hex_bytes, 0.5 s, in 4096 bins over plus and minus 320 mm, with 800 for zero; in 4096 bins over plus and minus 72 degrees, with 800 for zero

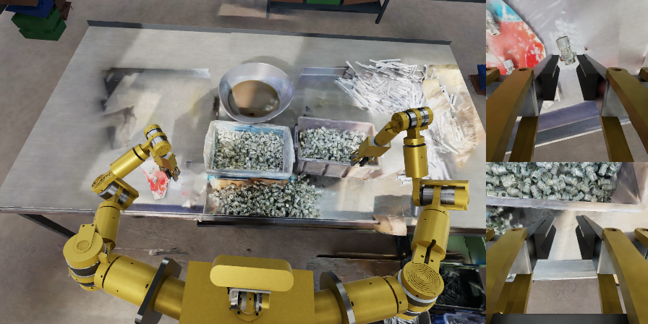R 516 1103 615, 2 99 14, 100 0 -8, 25. L -328 1239 609, -1 100 -1, 93 0 -38, 21. Camera 1313, 1 87 49, 100 -1 0

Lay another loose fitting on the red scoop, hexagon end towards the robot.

800800800800800800B7784D65B8F37F37FF79DFFF
